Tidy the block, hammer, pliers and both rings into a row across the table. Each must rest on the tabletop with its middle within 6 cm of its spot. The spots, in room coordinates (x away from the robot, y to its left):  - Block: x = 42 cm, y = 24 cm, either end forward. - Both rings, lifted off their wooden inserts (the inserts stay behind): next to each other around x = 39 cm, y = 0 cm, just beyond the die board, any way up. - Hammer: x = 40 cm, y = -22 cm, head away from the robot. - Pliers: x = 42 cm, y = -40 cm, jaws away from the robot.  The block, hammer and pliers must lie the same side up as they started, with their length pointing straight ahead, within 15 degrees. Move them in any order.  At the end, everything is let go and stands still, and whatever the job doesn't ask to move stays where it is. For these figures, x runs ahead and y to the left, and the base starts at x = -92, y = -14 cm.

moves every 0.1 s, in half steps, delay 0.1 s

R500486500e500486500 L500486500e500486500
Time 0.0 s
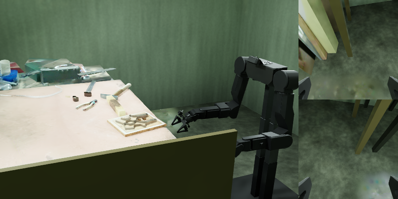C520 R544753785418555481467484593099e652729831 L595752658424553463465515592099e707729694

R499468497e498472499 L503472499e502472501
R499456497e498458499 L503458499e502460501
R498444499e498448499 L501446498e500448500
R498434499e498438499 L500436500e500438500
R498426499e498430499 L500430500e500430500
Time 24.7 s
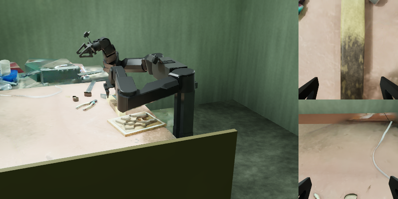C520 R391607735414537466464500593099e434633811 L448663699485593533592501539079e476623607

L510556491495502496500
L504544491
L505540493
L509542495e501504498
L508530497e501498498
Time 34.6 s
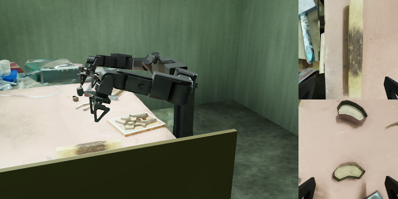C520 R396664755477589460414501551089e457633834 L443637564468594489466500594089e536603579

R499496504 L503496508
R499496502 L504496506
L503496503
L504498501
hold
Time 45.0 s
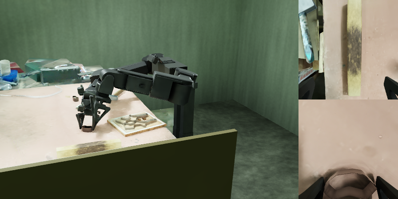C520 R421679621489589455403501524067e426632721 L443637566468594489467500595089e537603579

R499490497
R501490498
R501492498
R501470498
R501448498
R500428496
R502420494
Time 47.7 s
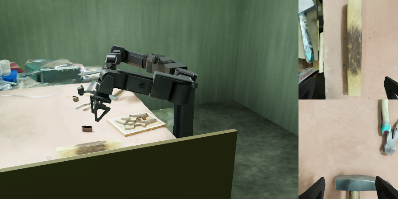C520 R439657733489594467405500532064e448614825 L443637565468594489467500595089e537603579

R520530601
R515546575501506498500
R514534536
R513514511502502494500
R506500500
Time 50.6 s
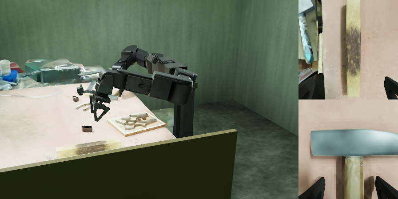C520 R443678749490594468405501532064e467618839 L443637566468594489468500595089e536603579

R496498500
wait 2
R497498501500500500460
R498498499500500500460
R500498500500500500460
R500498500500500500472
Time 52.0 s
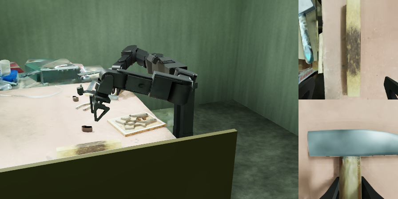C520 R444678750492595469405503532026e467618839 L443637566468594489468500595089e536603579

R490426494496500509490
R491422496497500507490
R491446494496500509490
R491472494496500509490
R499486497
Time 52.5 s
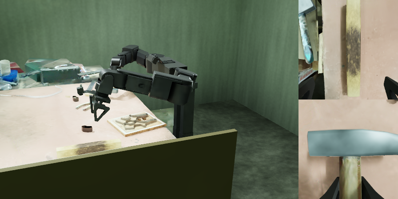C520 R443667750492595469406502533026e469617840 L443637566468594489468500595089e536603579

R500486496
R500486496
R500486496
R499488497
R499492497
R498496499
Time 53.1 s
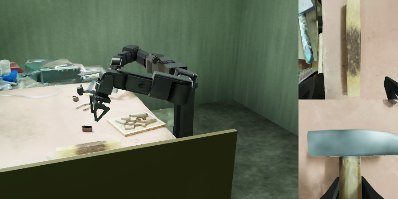C520 R443666749490594468405501533026e468617840 L443637566468594489468500595089e536603579

R500496500
hold
R484494476500506500490
R466490454500514500490
R449484417500516500490
R429482401499524502490
R423480390499526502490
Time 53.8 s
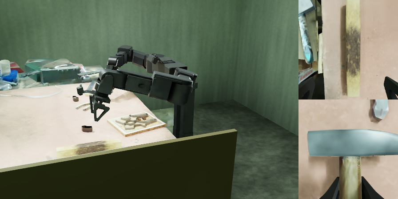C520 R435664740486594471411501546026e455616830 L443637566468594489468500595089e536603579

R422482392500528500490
R420488391500528500490
R417494394501532498490
R417500394501532498490e436468367
R415500393502532501490e450466366
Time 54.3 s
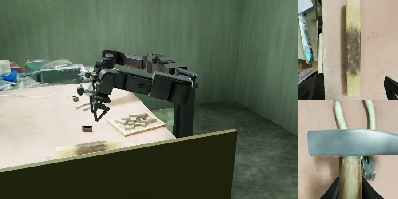C520 R415661709477594474428502570026e428613796 L443637566468594489468500595089e536603579

R411498398504534501490
R411502394502536501490
R410504396502536501490
R412506396501536498490
R412508401501536498490
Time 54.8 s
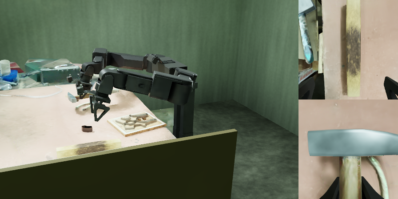C520 R398660686471594482448500585026e420609767 L443637566468594489468500595089e536603579

R411510405503538499490
R429526429502530501490e512504389
R446542451502524501490
R474564485503514497490
R479576504503508499490
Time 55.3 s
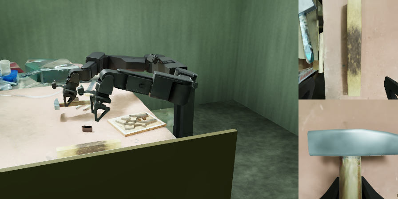C520 R384664665467594488467501594026e421611740 L443637566468594489467500595089e537603579

R494570509
R498554506
R493530501
R493524501
R494516504
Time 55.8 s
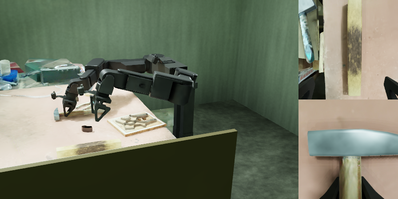C520 R383678665468594489468500595026e420620738 L443637565468594489467500595089e537603579

R496508505
R496508505
R497508503
R497508503
R497508503
R497506503
R497504503
R497504503
R497504503
R499504502
R501504503
R501504503
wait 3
R502502501500500500528
R503502499500500500528
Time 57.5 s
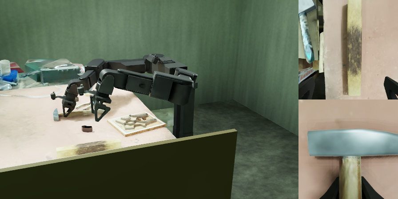C520 R382679665468594489469500595027e420621738 L443637565468594489467500595089e537603579

R504502500501500498524
R500492500501500498505
R500492500
R497492501
R498494499
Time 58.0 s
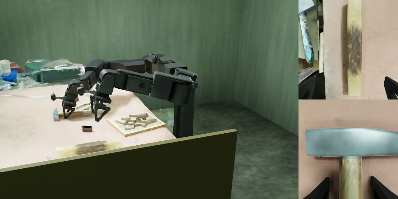C520 R382680665468594489469500595052e420621738 L443637565468594489467500595089e537603579

R500474500
R497452501
R497432497
R498428495
R500426500
R499420502
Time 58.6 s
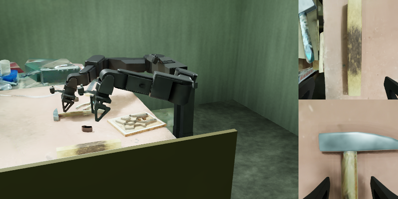C520 R382669666469594490470500595052e421614740 L443637565468594489467500595089e537603579

R497432544498488506507
R495452588496480509507
R495480631497478507511
R498492633495478507508
R510494620495474507511
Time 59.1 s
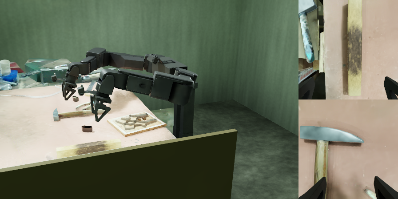C520 R380658684466593485459500591063e421607761 L444637565468594489467500594089e537603579

R513492617495472507508
R508488620494474509511
R504488624494476509508
R504500620493478506509
R503512617493484506506
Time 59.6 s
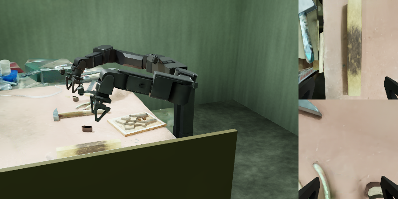C520 R380657715466590473438500579079e428610796 L443637565468594489467500595089e537603579

R502532591497492503500
R506544565e530534555
R509528527e514524525
R511508500
R506490491
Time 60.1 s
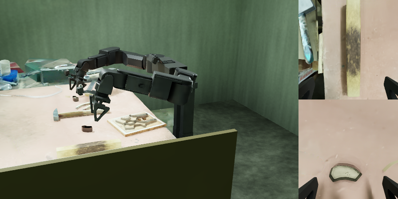C520 R380666734466589471435500576083e437616814 L443637566468594489468500595089e536603579

R503488493
R505488493
R503488493
R502490494
R501492498
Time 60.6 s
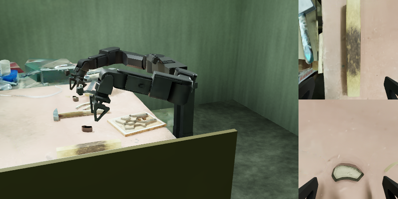C520 R380665733466589470435500576083e437616814 L443637566468594489468500595089e536603579

R501494498
R501494498
hold
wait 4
R501508498
R501520496
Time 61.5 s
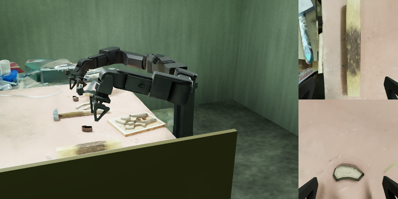C520 R381664733465589469434500575083e437616814 L443637566468594489468500595089e536603579

R503532499
R505544504
R505548504
R505548504
R504548506
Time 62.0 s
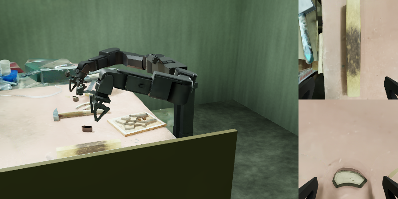C520 R380668732464587468434500575083e437618814 L443637566468594489468500595089e536603579

R504548506
R503544508
R503542508
R502530507
R503522508
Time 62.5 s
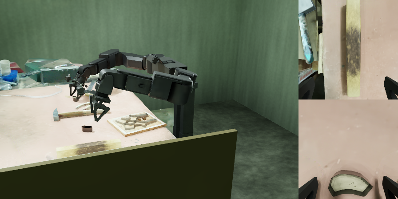C520 R380675732464588468434500575083e436620813 L443637566468594489468500595089e536603579

R502516507
R502516507
R502516507
R502516507
R500512504
R499506504
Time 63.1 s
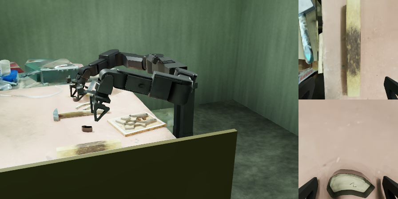C520 R381677732465588469434500575083e436621813 L443637566468594489468500595089e536603579

R497500503
hold
hold
hold
R499500502500498500460
R500500500500498500460
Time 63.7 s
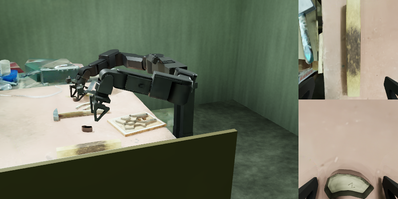C520 R381678733465588469434500575076e436621813 L443637566468594489468500595089e536603579

R499498502500500500460
R500498500500500500460
R500498500500500500460
R501498498500500500460
R500488500
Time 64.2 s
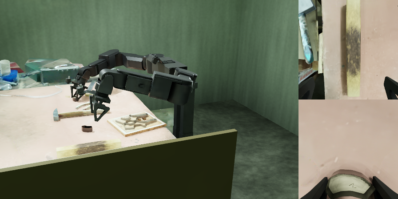C520 R381678733465588469434500575056e436620813 L443637566468594489468500595089e536603579

R500480500
R501458498
R500442496
R497424492
R497418490
R497440490496498505490
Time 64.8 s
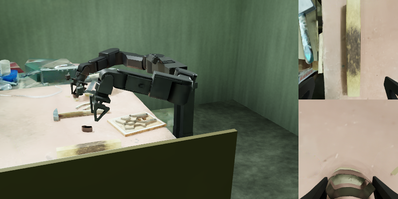C520 R381670733467590471434500575056e436618813 L443637566468594489468500595089e536603579

R498466493
R501486496
R502488494
R502488494
R502488494
R502488494
R502490494
R501490498
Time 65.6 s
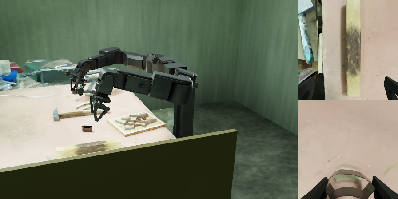C520 R380666733465589470434500575056e437616814 L443637566468594489468500595089e536603579

R501492498
R501494498
hold
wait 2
R510494474500496500490
R521490446500490500490
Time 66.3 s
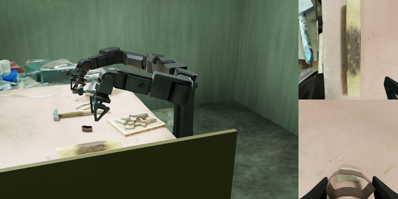C520 R381665732465589470434500575056e435616811 L443637566468594489468500595089e536603579

R538486403500482500490
R549482375500478500490
R555482365500474500490
R554482369500476500490e454508411
R552486374500478500490e458514406
